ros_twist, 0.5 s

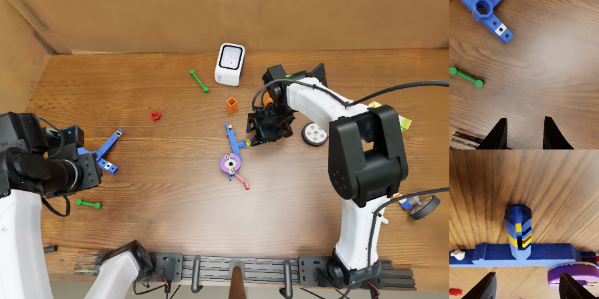R 367 -36 61, -13 48 -87, -97 -25 1, 46. L 194 338 225, 30 10 -95, 30 -95 -1, 24. Camera 42 6 748, 38 5 -92, 2 -100 -5

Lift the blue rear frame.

right_twist: {linear: {x: -0.001, y: -0.002, z: 0.000}, angular: {x: -0.01, y: 0.00, z: 0.00}}
right_gripper: {position: 0.046}
left_twist: {linear: {x: -0.002, y: 0.002, z: -0.001}, angular: {x: 0.00, y: 0.00, z: 0.00}}
left_gripper: {position: 0.023}
